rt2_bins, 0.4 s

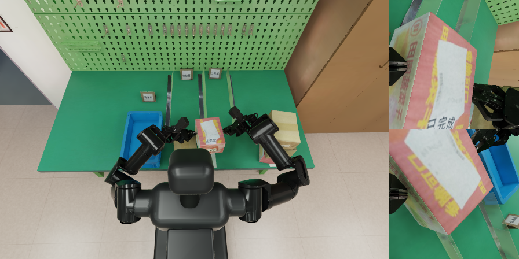R 456 -206 237, 21 61 -76, 88 -46 -12, 0. L 438 -23 234, 33 -75 -57, -92 -40 -1, 0. Camera -170 -5 1337, 50 -2 -86, -1 -100 1

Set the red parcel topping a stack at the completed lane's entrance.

0 138 91 109 116 127 112 255 142 90 109 132 130 120 255
